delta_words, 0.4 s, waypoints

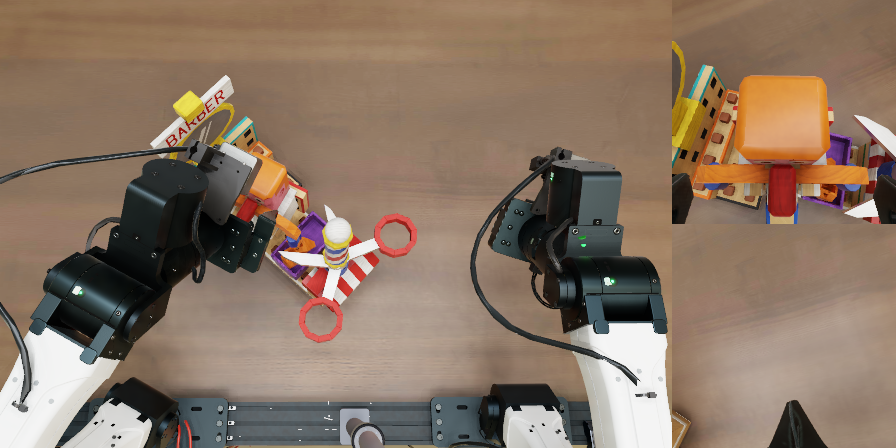R 240 698 224, -1 84 54, 95 18 -26, 0. L -111 649 228, 33 71 62, 88 0 -47, 89. Camera 896, 1 96 29, 100 -1 0

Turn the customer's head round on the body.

R right 2 up 3 away 3 tipaway 2 L left 1 up 1 away 5 ccw 1 open 1
